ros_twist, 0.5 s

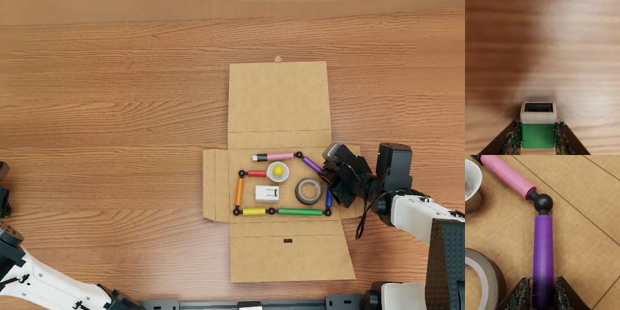R 303 -182 23, 50 54 -67, 75 -67 2, 14. L 236 559 21, 1 -3 -100, -3 -100 3, 20. Camera 20 33 895, 36 0 -93, -3 -100 -1

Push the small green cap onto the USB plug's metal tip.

right_twist: {linear: {x: 0.000, y: 0.000, z: 0.000}, angular: {x: 0.00, y: 0.00, z: 0.00}}
right_gripper: {position: 0.000}
left_twist: {linear: {x: 0.002, y: 0.002, z: 0.003}, angular: {x: 0.00, y: 0.00, z: -0.02}}
left_gripper: {position: 0.009}
